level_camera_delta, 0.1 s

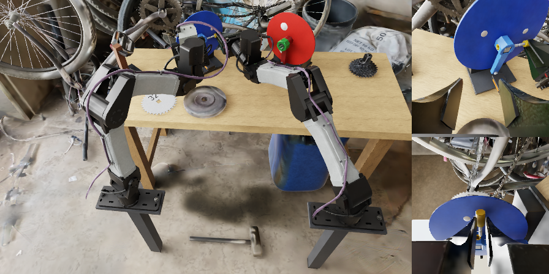R 13 660 1016, -34 0 94, -2 100 -1, 13. L -92 647 893, -14 11 98, 98 -11 15, 57. Camera 1332, -5 78 62, 100 6 0

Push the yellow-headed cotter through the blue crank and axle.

R500495500501500501487 L500501500500500500501
